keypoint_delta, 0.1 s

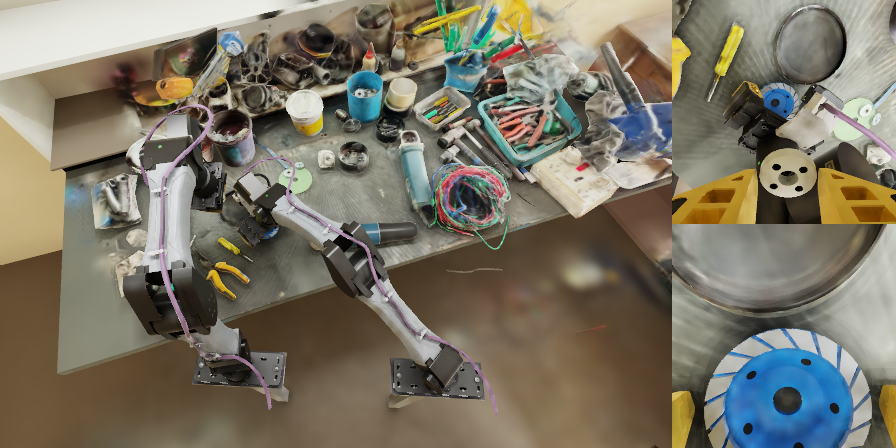R -209 946 513, -27 93 26, 69 0 73, 93. L -273 727 469, 3 96 28, 7 -28 96, 27. Camera 964, -1 88 48, 100 1 0

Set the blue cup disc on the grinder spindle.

R500500500503500503497500497 L500500500499504484501495515
